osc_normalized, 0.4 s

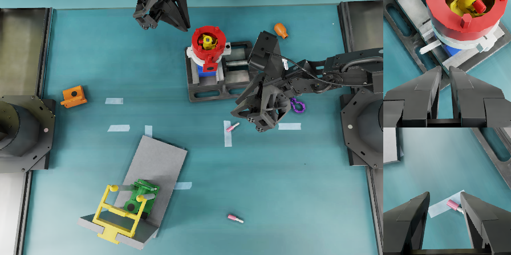R 35 -93 113, -1 64 -77, 86 -39 -34, 29. L 229 24 135, -35 -55 -76, -86 50 3, 7. Camera -142 2 673, 23 2 -97, -1 -100 -2

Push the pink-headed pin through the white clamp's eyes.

[-0.048, 0.009, -0.044, -0.213, -0.147, 0.377, 0.23, 0.000, 0.000, 0.000, 0.000, 0.000, 0.000, 0.82]
